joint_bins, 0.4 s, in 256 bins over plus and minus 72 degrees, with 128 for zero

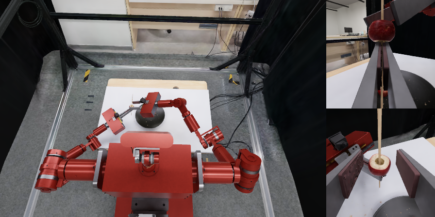R joints 145 -102 -119 -51 68 61 -48, 455 142 188, 17 89 -43, 96 -24 -12, 40. L joints -85 -66 132 -87 11 -35 -25, 448 159 147, 57 -80 17, -82 -58 1, 1. Camera -157 -42 1257, 49 -1 -87, 2 -100 2

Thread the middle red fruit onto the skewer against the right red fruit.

119 141 127 112 121 130 133 110 128 128 128 128 128 128 128 0
